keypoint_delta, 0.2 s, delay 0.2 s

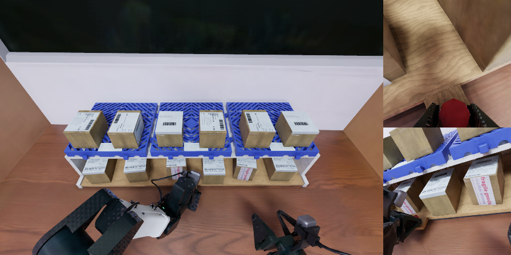R 214 531 184, -28 9 95, 90 37 23, 96. L 1 671 340, 32 62 72, 91 0 -41, 19. Camera 713, 0 70 71, 100 0 0

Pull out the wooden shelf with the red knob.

L503499476485500506513500494
